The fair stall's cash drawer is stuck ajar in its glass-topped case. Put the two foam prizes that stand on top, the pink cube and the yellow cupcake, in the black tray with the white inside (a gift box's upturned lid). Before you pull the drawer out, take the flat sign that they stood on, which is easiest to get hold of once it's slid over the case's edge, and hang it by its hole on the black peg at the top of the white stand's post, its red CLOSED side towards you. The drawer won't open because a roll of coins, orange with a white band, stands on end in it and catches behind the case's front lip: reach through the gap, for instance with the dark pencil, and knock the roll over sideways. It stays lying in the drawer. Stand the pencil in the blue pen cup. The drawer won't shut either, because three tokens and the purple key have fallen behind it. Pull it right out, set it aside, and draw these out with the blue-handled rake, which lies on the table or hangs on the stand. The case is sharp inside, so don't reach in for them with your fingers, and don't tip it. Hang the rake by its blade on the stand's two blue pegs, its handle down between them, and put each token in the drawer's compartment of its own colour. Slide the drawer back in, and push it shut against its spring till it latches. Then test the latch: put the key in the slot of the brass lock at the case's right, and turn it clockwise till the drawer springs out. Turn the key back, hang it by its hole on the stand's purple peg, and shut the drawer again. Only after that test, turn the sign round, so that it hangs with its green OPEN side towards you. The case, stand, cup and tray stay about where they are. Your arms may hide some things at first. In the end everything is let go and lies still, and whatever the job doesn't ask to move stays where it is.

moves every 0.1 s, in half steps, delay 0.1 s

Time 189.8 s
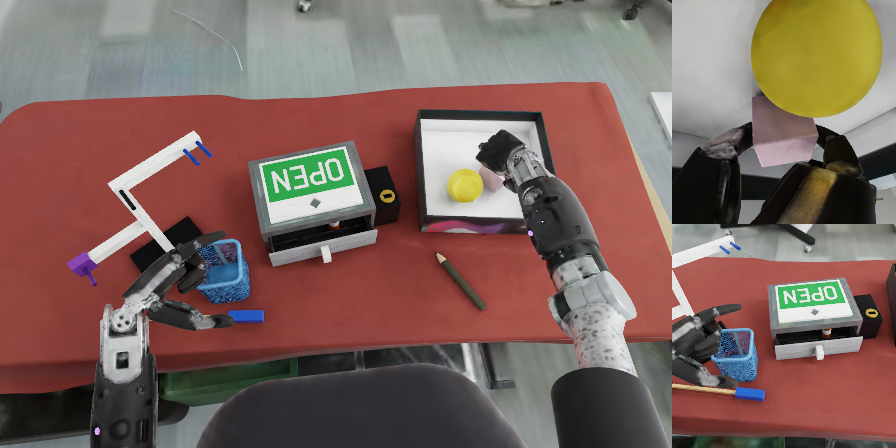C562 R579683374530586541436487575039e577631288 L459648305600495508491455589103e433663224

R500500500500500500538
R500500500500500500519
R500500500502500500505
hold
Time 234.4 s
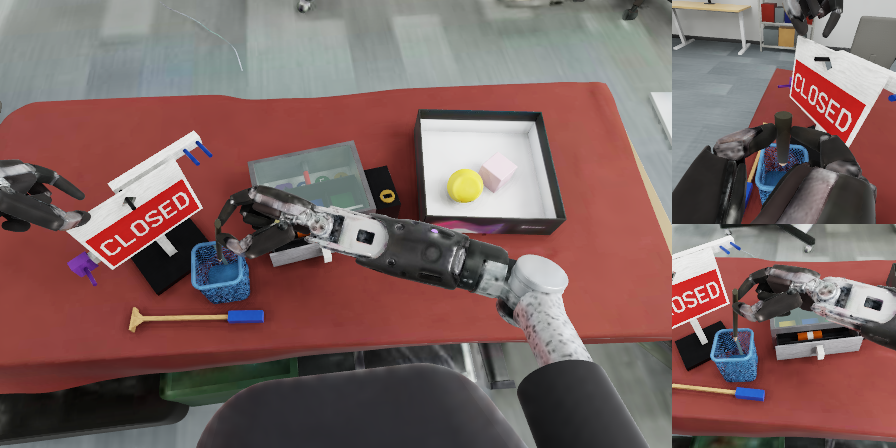C562 R458638319407531481479496598012e559632293 L415625322561575524449514585029e390589237

hold
hold
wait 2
R499548506500504498492e493522491
R497638506501508496492e479562468
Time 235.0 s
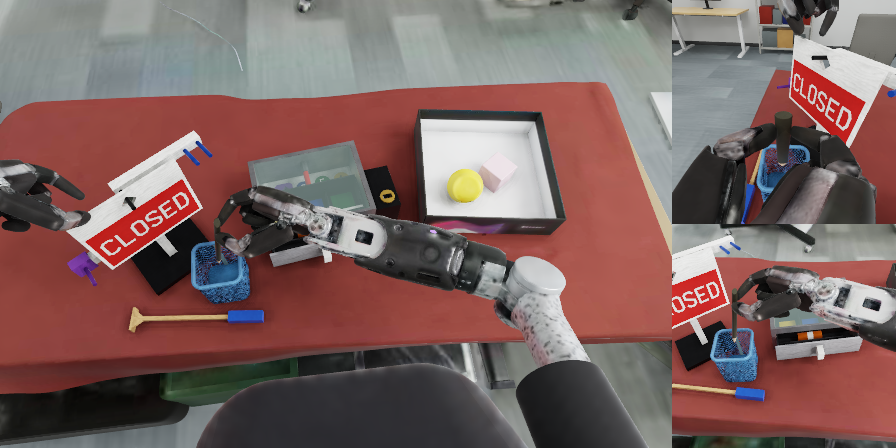C562 R458640319407531482481498598012e558634292 L415625322561575524449514585029e390589237

R497664491499506494492e476570460
R500590488499502496492e487538478
R499518496
hold
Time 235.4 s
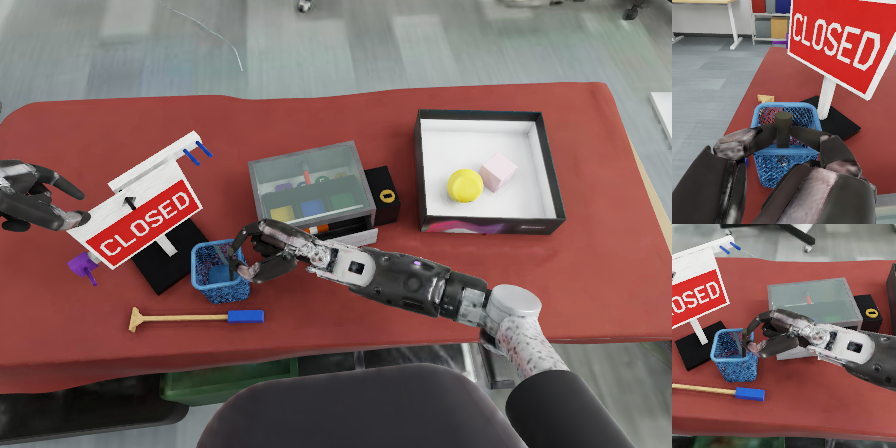C562 R457662319407533485484498599012e556643287 L415625322561575524449514585029e390589237

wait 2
R500500500500500500530
R500500500500500500530
R500500500500500500519
R500500500500500500506
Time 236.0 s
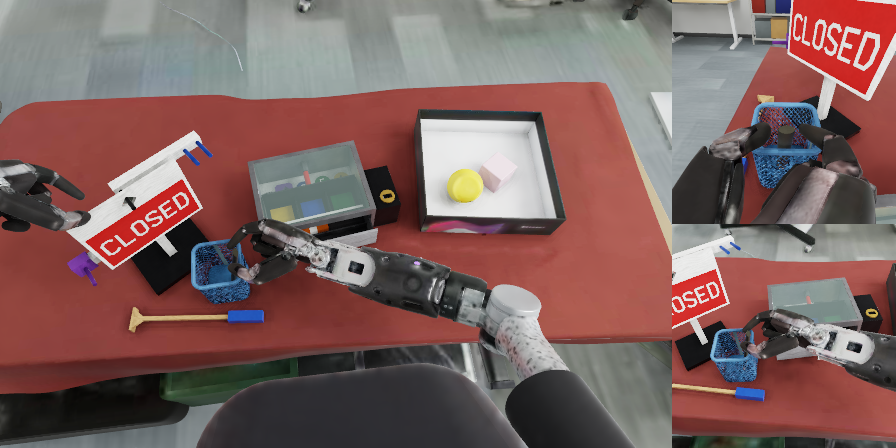C562 R457662319407533485484498599029e555643287 L415625322561575524449514585029e390589237

hold
hold
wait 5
R500500500500500500514
R500500500500500500514
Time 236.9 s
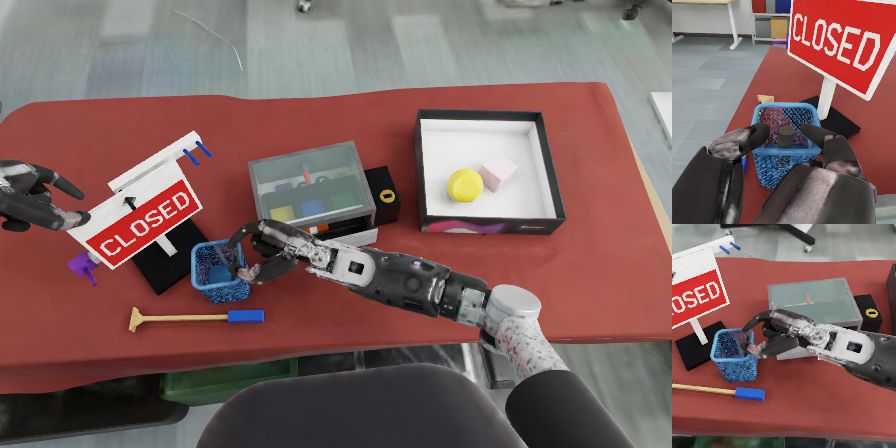C562 R457662319407533485484498599033e555643287 L415625322561575524449514585029e390589237

R500500500500500500509
R500500500500500500505
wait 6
R512494502505498495500e512498500
R540484502519492485500e538494500
